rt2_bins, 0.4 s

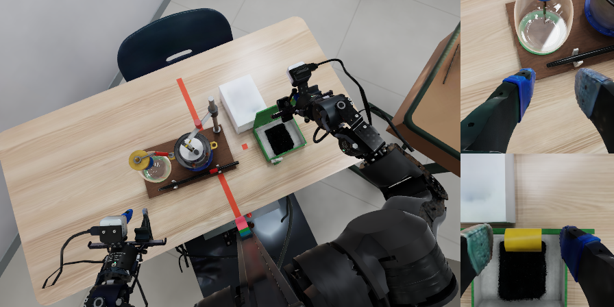R 329 -256 172, 56 0 -83, 0 -100 -1, 45. L 210 221 190, 73 -28 -62, -36 -93 0, 31. Camera 144 1 770, 18 -8 -98, -41 -91 0

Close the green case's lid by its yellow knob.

0 129 128 128 128 129 127 255 128 128 128 128 128 128 167
